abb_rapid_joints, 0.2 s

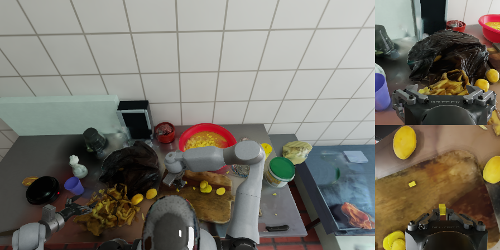R joints -134 -77 94 103 27 -21 -65, 369 12 88, 0 0 -100, 55 84 0, 13. L joints 142 -54 -112 -121 -53 35 52, 294 468 184, 75 -30 -59, -35 -93 2, 102. Camera -116 -41 1173, 68 -1 -74, -3 -100 -1
T_ROB_R: MoveAbsJ [-133.7,-77.1,94.0,103.4,27.3,-20.7,-65.3], vmax, fine, tool0;
T_ROB_R: g_MoveTo 13.4;
T_ROB_L: MoveAbsJ [142.4,-53.7,-112.3,-120.9,-52.7,34.5,51.6], vmax, fine, tool0;
T_ROB_L: g_MoveTo 101.8;

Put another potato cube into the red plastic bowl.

T_ROB_R: MoveAbsJ [-131.8,-74.9,94.5,102.7,27.7,-18.5,-67.7], vmax, fine, tool0;
T_ROB_R: g_MoveTo 11.0;
